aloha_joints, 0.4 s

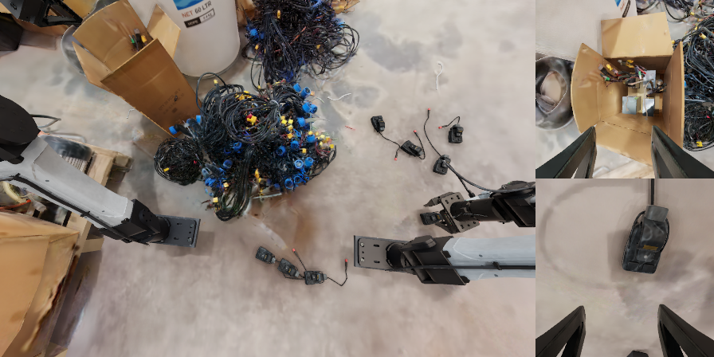R joints -56 114 38 -16 0 8, 135 -520 82, -1 4 -100, -89 -45 0, 63. L joints 25 116 133 -80 18 65, 435 472 465, 52 -10 -85, -61 -74 -29, 50. Camera 49 -2 738, 23 7 -97, 10 -99 -4
[0.440, 2.018, 2.322, -1.404, 0.321, 1.130, 0.50, -0.972, 1.989, 0.666, -0.283, -0.006, 0.137, 0.64]

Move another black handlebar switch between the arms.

[0.440, 2.018, 2.322, -1.404, 0.321, 1.130, 0.51, -1.041, 2.031, 0.714, -0.273, 0.005, 0.168, 0.64]
